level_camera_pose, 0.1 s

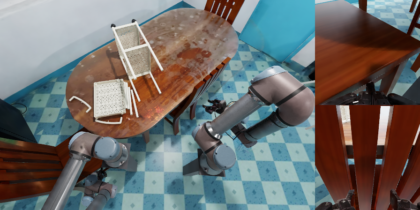R 410 1061 573, -59 50 63, 73 1 68, 64. L -458 1409 107, -3 72 69, 100 0 4, 0. Camera 1021, 1 89 46, 100 -2 0
R603765393441550563573501568064 L385852277497572569600500504000

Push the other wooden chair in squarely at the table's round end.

R603765393441550563573501568063 L386852279497572570600499505000
